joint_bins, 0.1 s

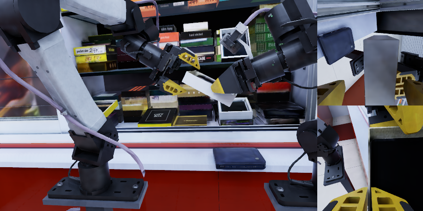R joints 33 21 27 -34 -38 -15, 106 -39 181, 25 90 -37, 96 -29 -5, 2. L joints -20 65 57 -59 53 -26, 168 25 198, -6 -83 -56, -7 -55 83, 63. Camera -409 8 257, 96 17 -21, 15 -99 -8

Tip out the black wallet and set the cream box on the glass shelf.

128 128 128 128 128 128 2 128 128 128 128 128 128 169
